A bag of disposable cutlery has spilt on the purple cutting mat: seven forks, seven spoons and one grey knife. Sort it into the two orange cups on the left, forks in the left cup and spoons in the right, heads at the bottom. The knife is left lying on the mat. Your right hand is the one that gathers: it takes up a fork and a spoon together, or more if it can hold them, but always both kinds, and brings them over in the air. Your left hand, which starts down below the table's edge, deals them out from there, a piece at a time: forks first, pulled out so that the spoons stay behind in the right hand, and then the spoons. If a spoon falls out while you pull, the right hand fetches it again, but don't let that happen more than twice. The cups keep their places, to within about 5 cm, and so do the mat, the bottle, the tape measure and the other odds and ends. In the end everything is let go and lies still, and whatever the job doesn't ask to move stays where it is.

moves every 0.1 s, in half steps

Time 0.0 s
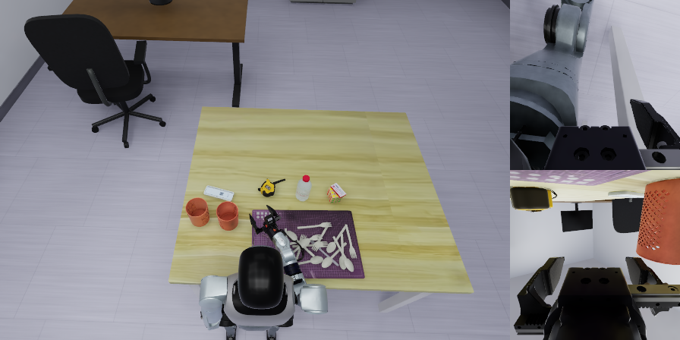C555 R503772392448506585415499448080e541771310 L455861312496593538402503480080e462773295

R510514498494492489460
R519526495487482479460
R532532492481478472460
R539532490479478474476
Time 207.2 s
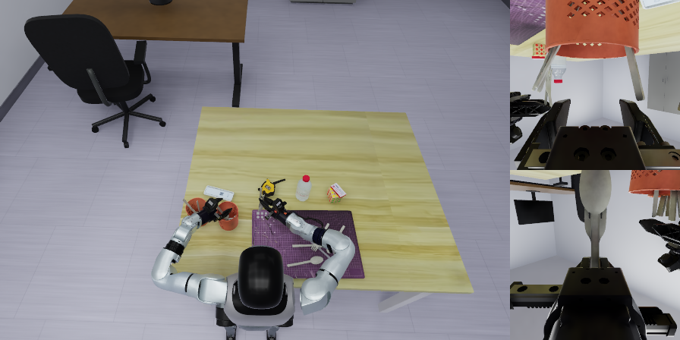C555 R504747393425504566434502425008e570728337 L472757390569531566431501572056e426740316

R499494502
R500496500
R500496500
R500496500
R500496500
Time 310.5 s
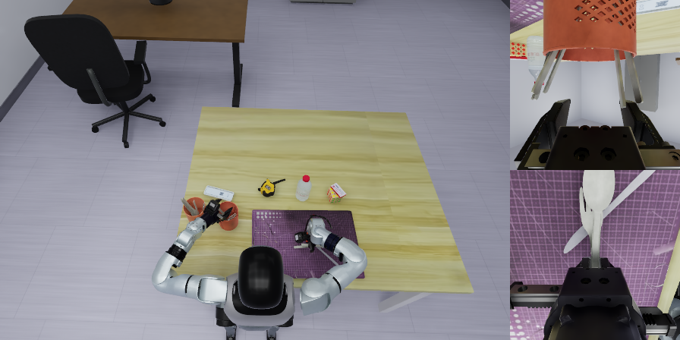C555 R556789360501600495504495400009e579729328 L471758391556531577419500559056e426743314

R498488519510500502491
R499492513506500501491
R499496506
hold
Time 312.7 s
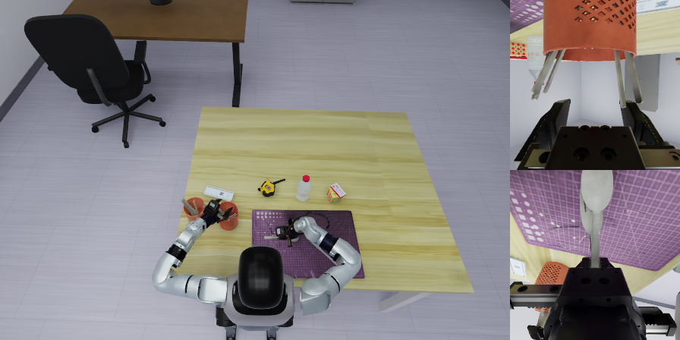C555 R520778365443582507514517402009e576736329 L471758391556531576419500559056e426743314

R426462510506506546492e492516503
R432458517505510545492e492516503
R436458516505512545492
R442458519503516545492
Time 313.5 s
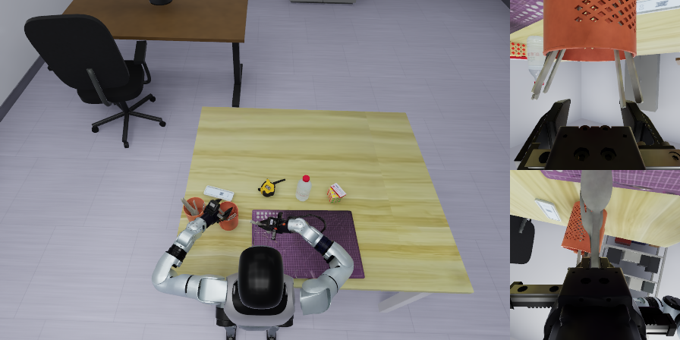C555 R502764374414544526483524404009e572745329 L471758391556531576419500559056e426743314

R476450536502524540492
R484452537501526539492
R488452538499528539492
R497454542500528537492
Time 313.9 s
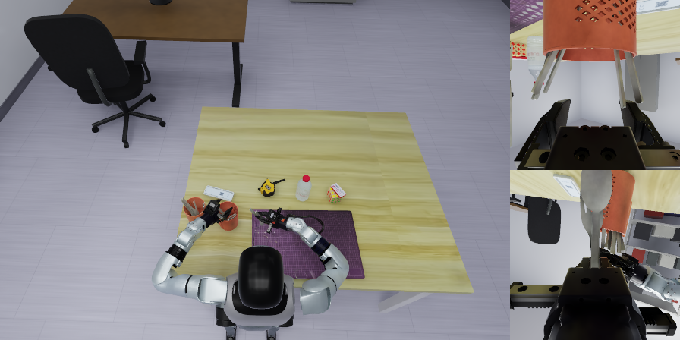C555 R499757381412524541463519409009e570749328 L471758391556531576419500559056e426743314

R502456542500528537492
R511460541498530536492
R514460543498532536492
R515470532497524527492
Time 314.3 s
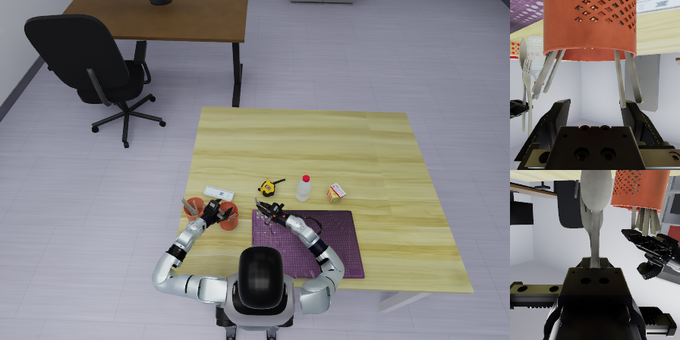C555 R502750389419508557443509418009e567753328 L471758391556531576419500559056e426743314

R510480522498516519492e496504500
R508486512498510514492
R503490508499508513492
R501492507498508510492
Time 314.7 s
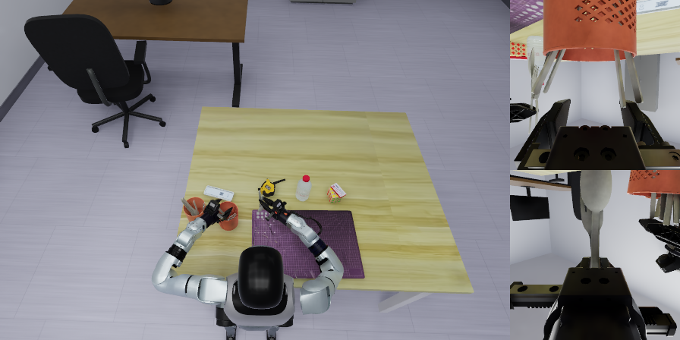C555 R504748393423502564436505423009e567753328 L471758391556531576419500559056e426743314

R501492507498508510492
R500494504498506510492
R497496501499502508492
R495498496
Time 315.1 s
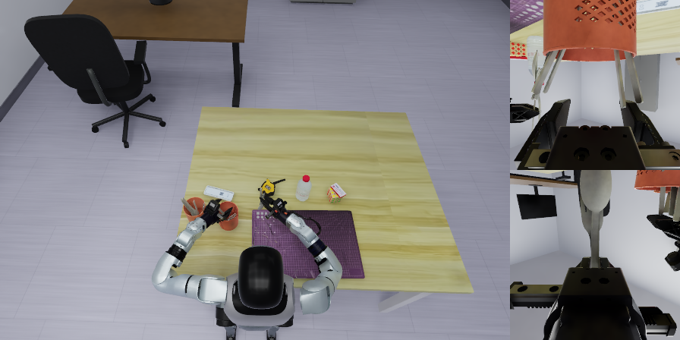C555 R505747394426500568432502426009e566754328 L471758391556531576419500559056e426743314

R495498496
R494498493
R494498493
R494498493
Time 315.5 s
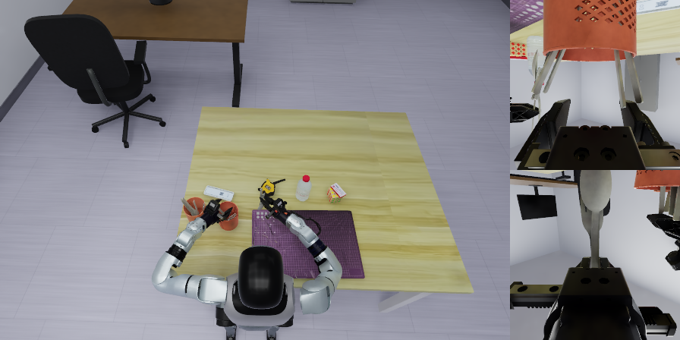C555 R505747394426500567433501426009e566754328 L471758391556531576419500559056e426743314

R493498495
R496498498
R498500499
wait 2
L504498502e501502503
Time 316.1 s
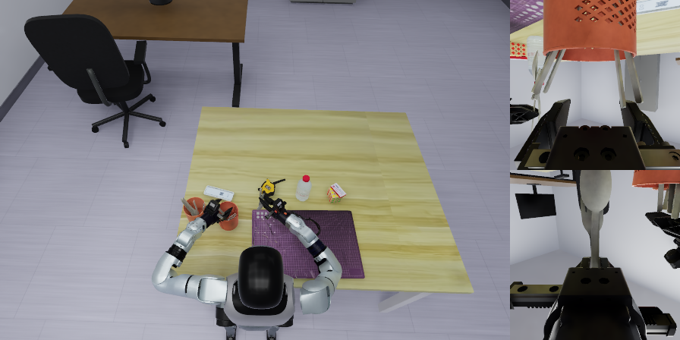C555 R504747394426499567433501426009e566754328 L471758391556531576419500559056e426743315

L514490508502502496500e505504513
L530480517501506494500e510504528
L544472523499510493500e517504542
L560468523496516494500e525500554
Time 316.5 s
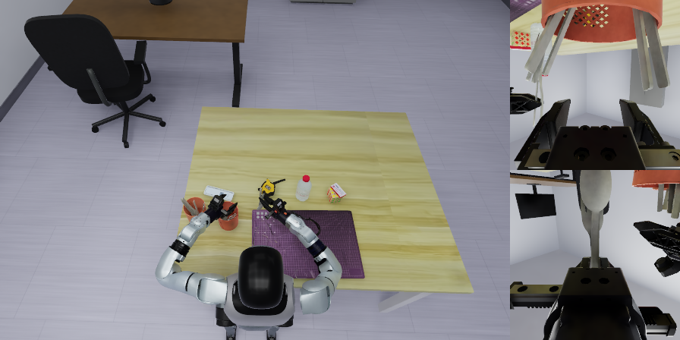C555 R504747394426499567433501426009e566754328 L477752394561527574423502563056e428743320

L573466522496520494500e530494563
L584462516494522498500e535486567
L590458508496524500500e539478567
L591458500494526504500e541472563
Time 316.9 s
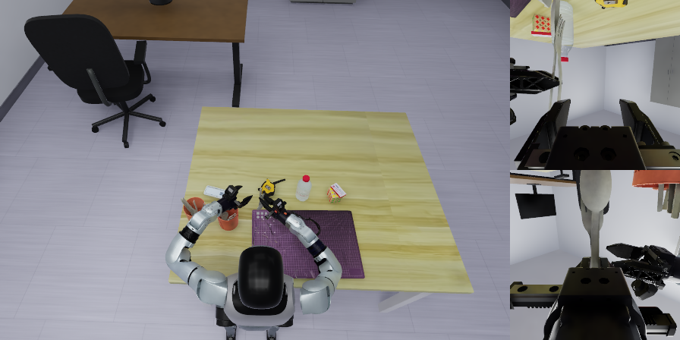C555 R504747394426499567433501426009e566754328 L494742397572525564433502574056e435740332

L585464495494524508500e542466555
L574470490496522509500e538466544
L557480488496518509500e530472532
L541488485498514506500e520482519
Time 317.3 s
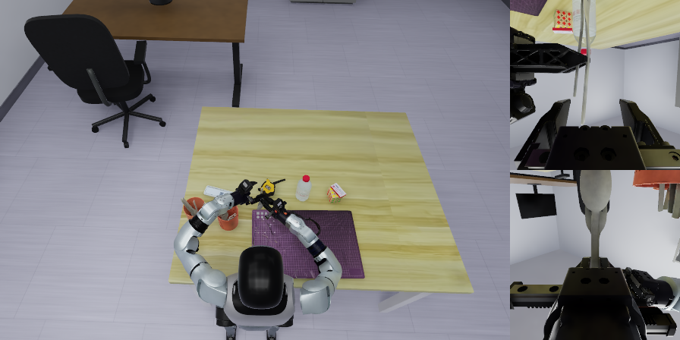C555 R505747394426499567433501426009e566754328 L506736396579529554443500582056e441735340

L518498494497506503500e509492508
L505500498
L504498500
L505498498
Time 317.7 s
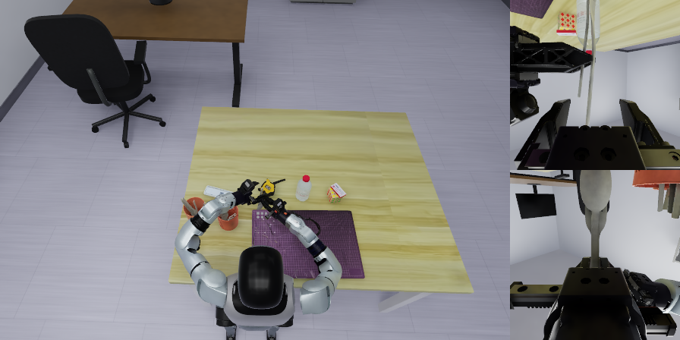C555 R505747394426499567433501426009e566754328 L507736395579531553444500583056e442734341

L503498497
L503498497
L503498499
hold
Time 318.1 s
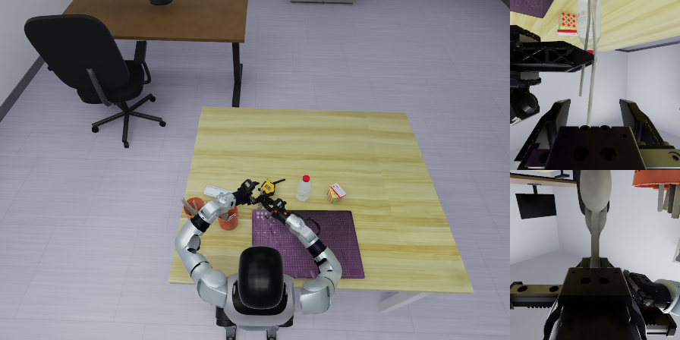C555 R505747394426499567433501426009e566754328 L507736395579531553445501583056e442734341

hold
hold
L500500500500500500460
L500500500502500501460
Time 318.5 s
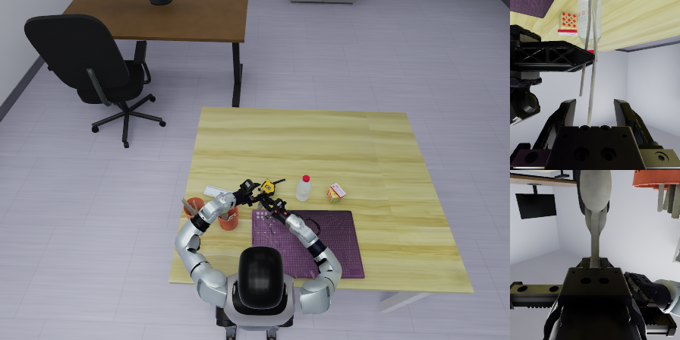C555 R505747394426499567433501426009e566754328 L507736395579531552445500583033e442734341

L500498500502500501460
L500498500500500500477
L499498502500498500493
hold
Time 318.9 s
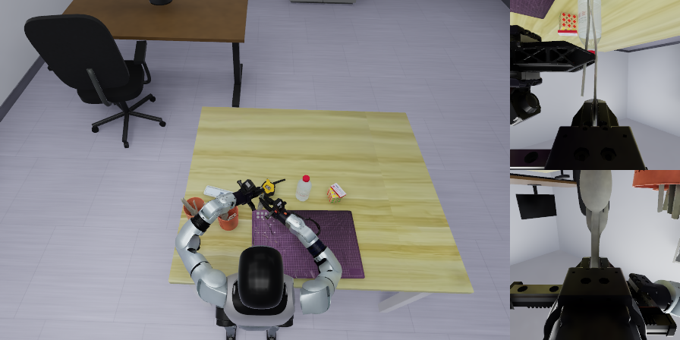C555 R505747394426499567433501426009e566754328 L508736395579531552445500583002e442734341

hold
hold
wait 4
L492486509e501488503
L474458530502500501499e503464508
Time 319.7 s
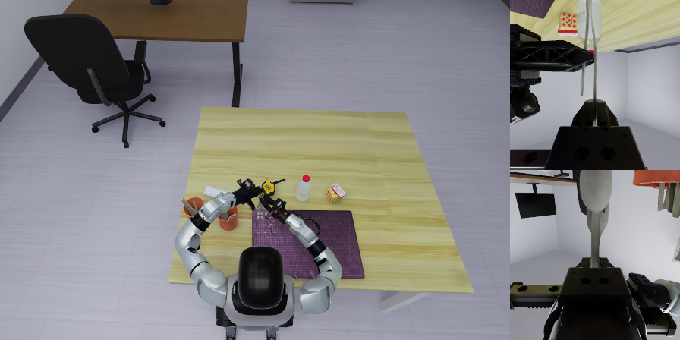C555 R504746394426497567433501426009e566754328 L507735395580532551446501584002e442732341

L453428545e507442509
R501512498 L448426545e506446507
R503524499492500494491 L452446541507488499499e500468500
R504510500 L477490514
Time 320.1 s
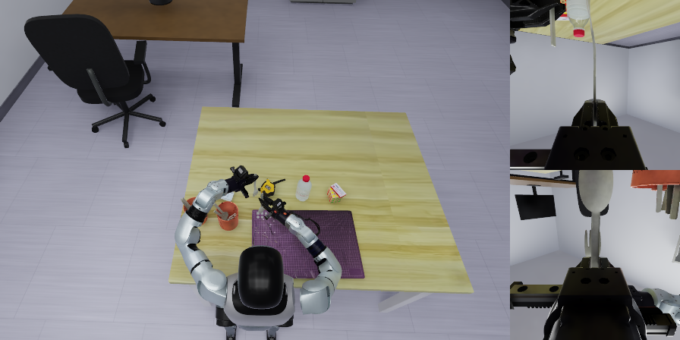C555 R504747393426499567433500426009e566754328 L502724401580529552445501584002e443725343

L489510506
R502498501 L491506505
L493506506
L491506505
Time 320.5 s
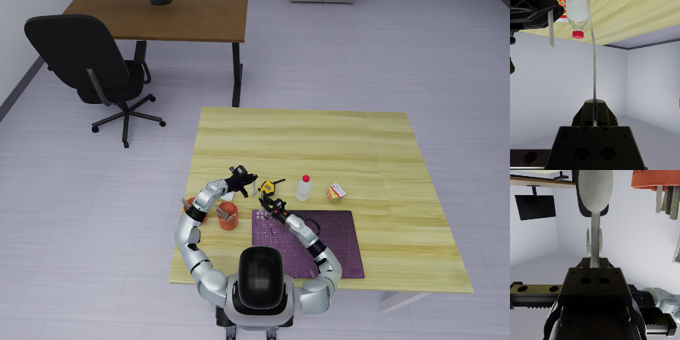C555 R504747394426500567433500426009e566754328 L501724402580530552445501583002e443725343

L494506504
L497504501
hold
hold
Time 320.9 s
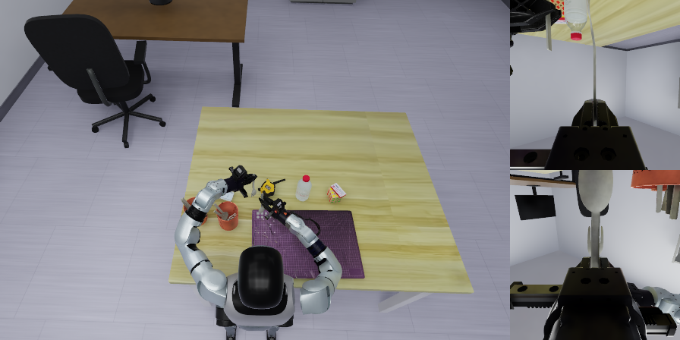C555 R504747394426499567433500426009e566754328 L500725402579531553444500583002e442725342

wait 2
L488502502499498497500e495502496
L456504507498490495500e480508485
L412506513496480490500e459512468
L374500509496470485500e445514450
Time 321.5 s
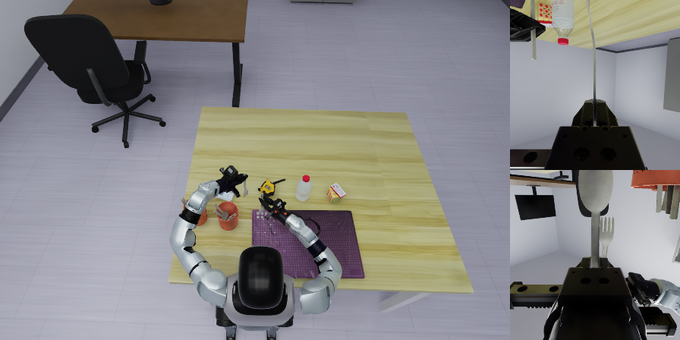C555 R504747394426499567433500426009e566754328 L488727404574531560436504577002e438726338

L351498497496464483500e437510434
L340492482499462487500e438502421
L344482468503464493500e444490413
L363472459507468499500e456478414
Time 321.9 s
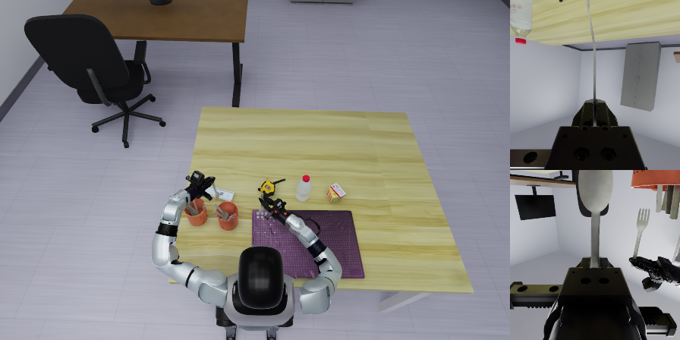C555 R504747394426499567433500426009e566754328 L457729401556531577418508557002e427726324

L389466455507472505500e471470420
L419464457508478508500e483466434
L448466465505486509500e491470450
L473474476505492504500e495480470
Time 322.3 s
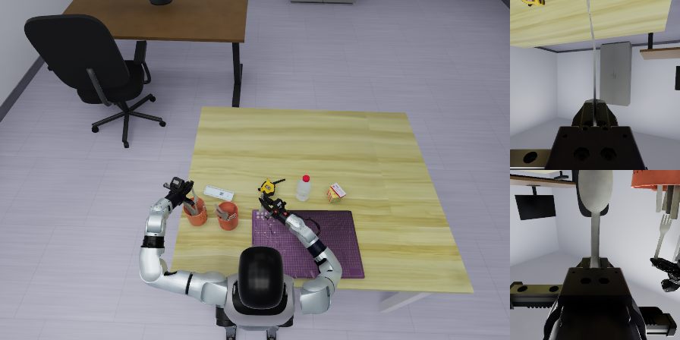C555 R504747394426499567433500426009e566754328 L441724394542532585410501544002e423720313

L492482488e499490487
L500492496
L500490500
L498496499
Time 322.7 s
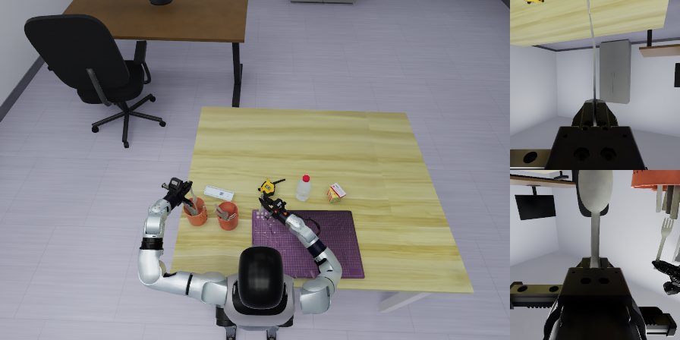C555 R504747394426499567433500426009e566754328 L441723393542531585410500544002e423719312

hold
hold
L500494500
hold
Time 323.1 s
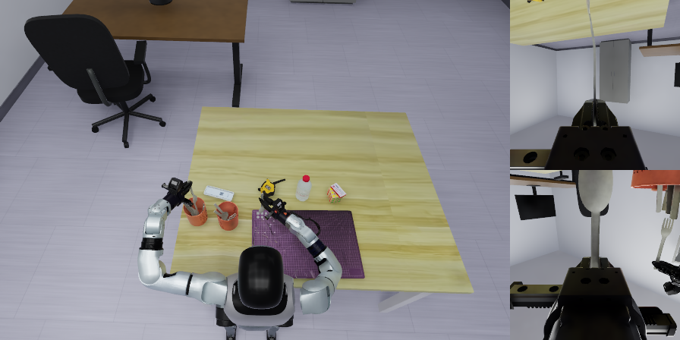C555 R504747394426499567433500426008e566754328 L441722393542530585410501544002e423719311

hold
hold
hold
L498510504e499504502
L496536514e499516506
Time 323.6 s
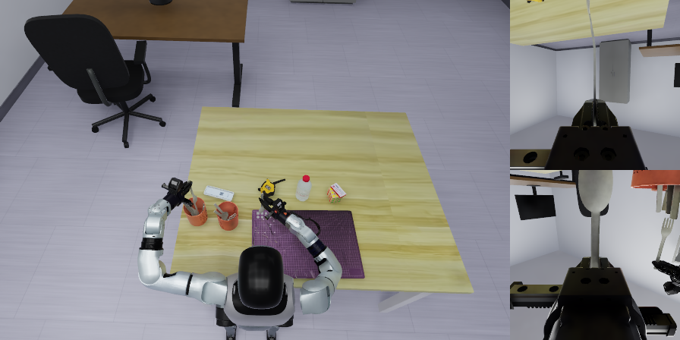C555 R504747394426499567433500426008e566754328 L441723394543531585410501544002e423720312

L492572523499500502500e498534510
L490606528e498550510
L491624522e498560506
L495626511505500504500e501564498
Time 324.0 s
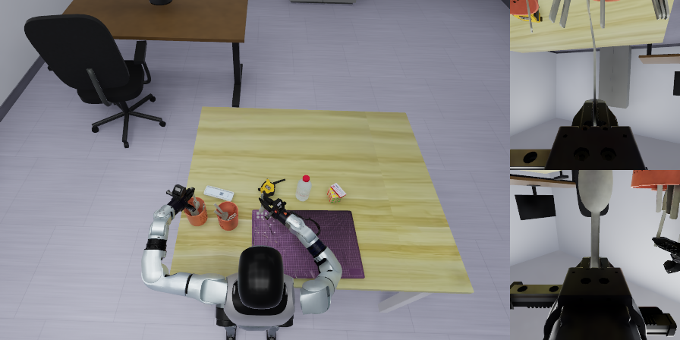C555 R504747394426499567433500426008e566754328 L440743397543532585410503544002e423729312

L501618498505500504500e502560490
L504592491507502505500e503550488
L504558491505502504500e504532491
L504526495e502516496
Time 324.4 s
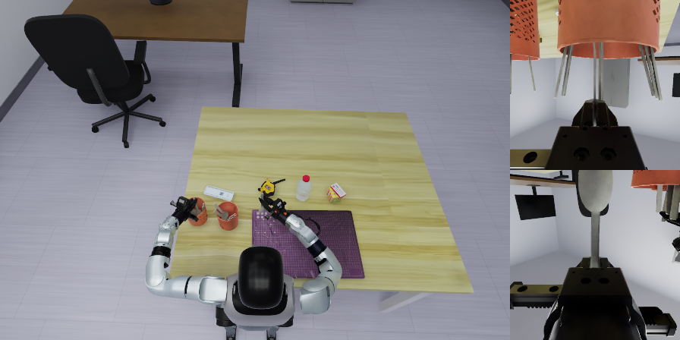C555 R504747394426499567433500426008e566754328 L440758396542530586410501544002e423737311

L503512499
L501512498
L502512496
L503512497
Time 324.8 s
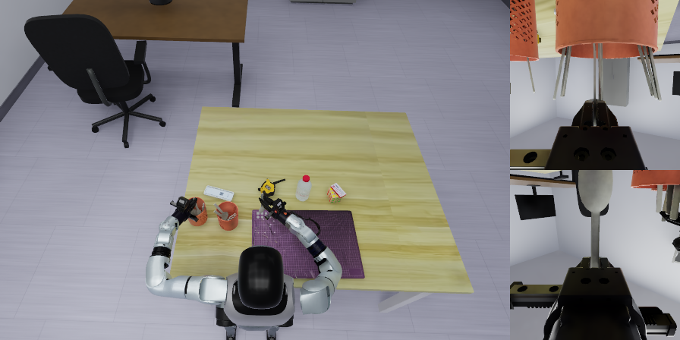C555 R504747394426499567433500426008e566754328 L440758396542529586410500544002e423737311

L503512497
L503510497
L503510497
L503510497
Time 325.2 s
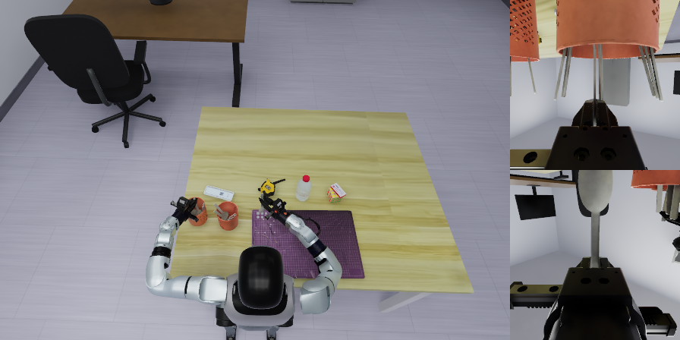C555 R504747394426499567433500426008e566754328 L440758396542529586410500544002e423737311

L501508498
L501506498
L501504498
hold
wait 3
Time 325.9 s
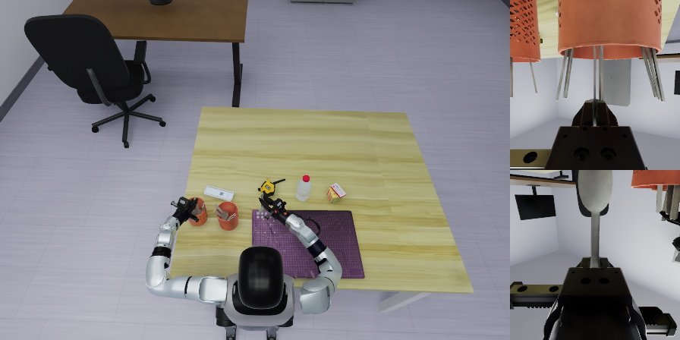C555 R504747394426499567433500426008e566754328 L441758396543529586410500545002e423737311

L498502499500500500540
L498502499500500500540
L498502499500500500540
L497502501500500500525
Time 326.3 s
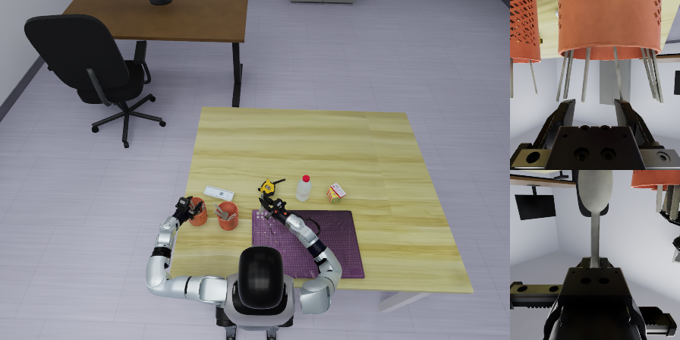C555 R504747394426499567433500426008e566754328 L440758396542530586410500544048e423737311

L499500502500500500512
hold
hold
hold
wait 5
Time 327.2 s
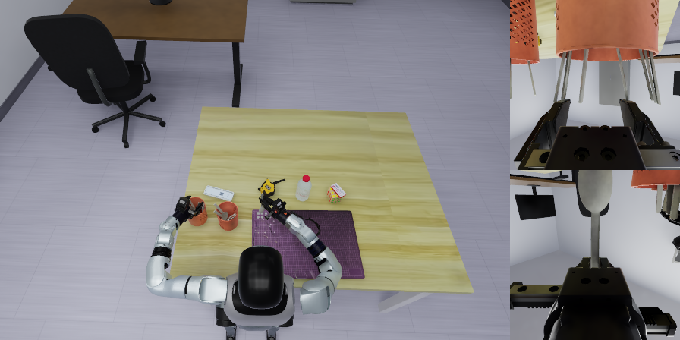C555 R504747394426499567433500426008e566754328 L440758396542530586410500544056e423737311

L510498502501500498500e501502503
L535492510501506494500e503506512
L573482518499512487500e509512525
L611470521498520484500e513514540
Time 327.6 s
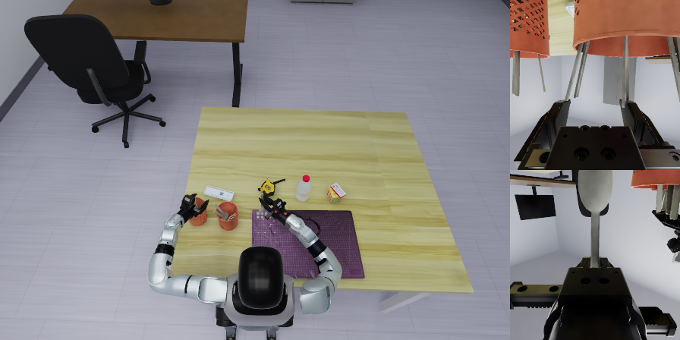C555 R504747394426499567433500426008e566754328 L449757398548529583413504549056e425739314

L641460517496526483500e519512552
L663442506500534489500e526506561
L673430491504540495500e530498567
L671432471506542502500e535490567
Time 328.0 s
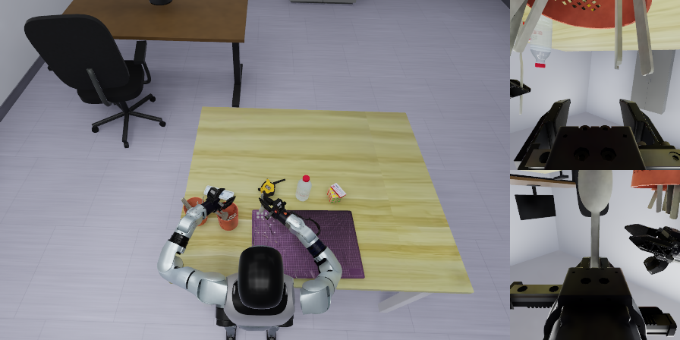C555 R504747394426499567433500426008e566754328 L478749398567527569427510567056e430740325

L657438458507542509500e534484562
L632446450508538512500e534480554
L600458454510530513500e528480540
L562470468509518510500e518486525
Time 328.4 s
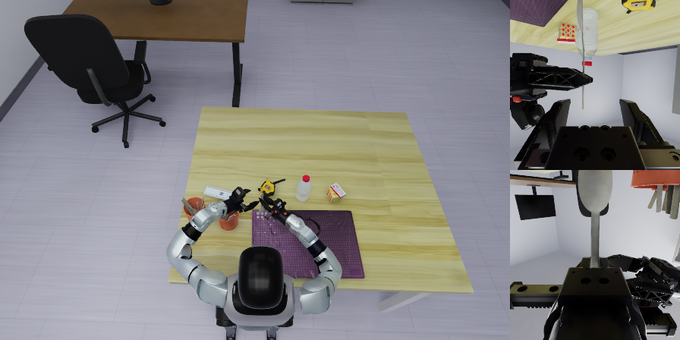C555 R504747394426499567433500426008e566754328 L500742390578532553443503582056e435738334

L529478484507508503500e508492512
L510482496505502498500
L504478500506500496500
L504478502506500496500
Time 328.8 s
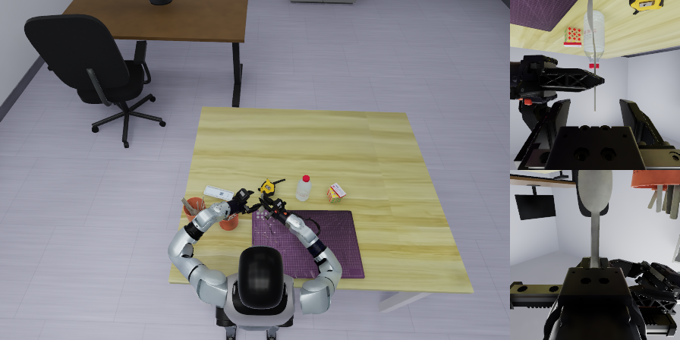C555 R504747394426499567433500426008e566754328 L502743388579534551445501583056e436737335

L504478502506500496500
L503478503507500494500
L503480503507500494500
L501486503
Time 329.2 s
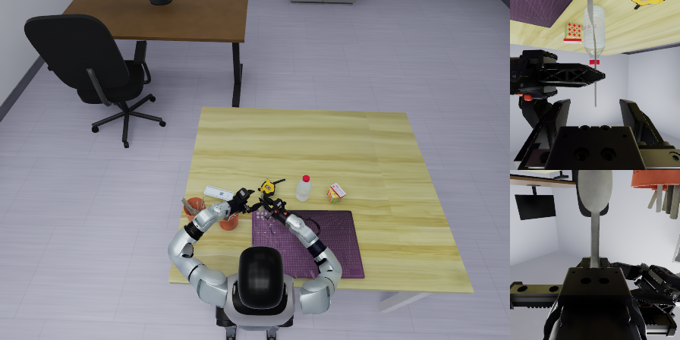C555 R504747394426499567433500426008e566754328 L503741389579532552445501584056e436737335

L499490502
L499494502
hold
hold
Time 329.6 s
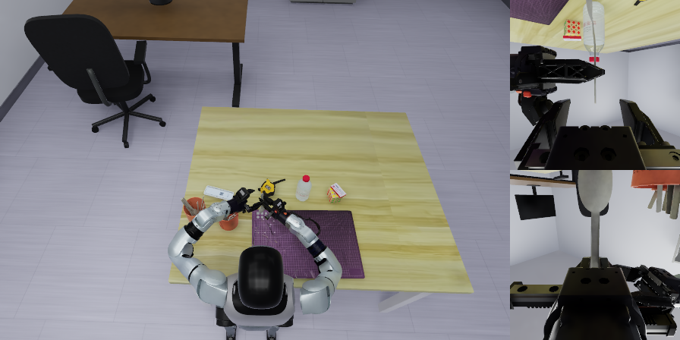C555 R504747394426499567433500426008e566754328 L503740389580530552445500584056e437737336

hold
L511506511e511504509
L537520526e533510525
L545528532e541512531
L527526523e526508520
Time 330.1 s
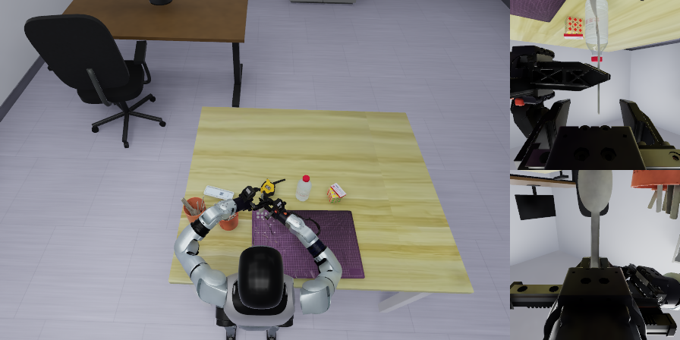C555 R504747394426499567433500426008e566754328 L509742392581529551446501584056e440738339

L505516513
L500508504
L502504501
L502504501
L502504501
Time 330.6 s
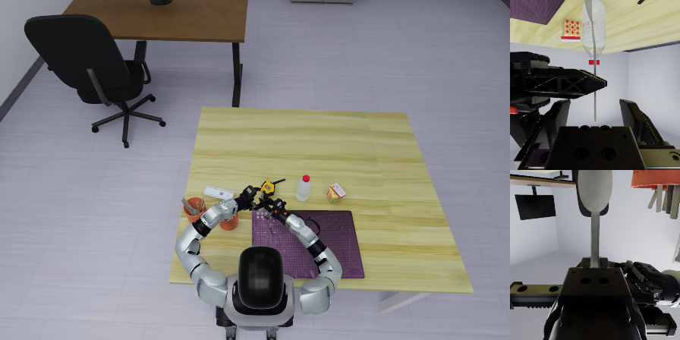C555 R504747394426499567433500426008e566754328 L509743393580530552445500584056e441739339

hold
hold
hold
hold
L502500501500500500460
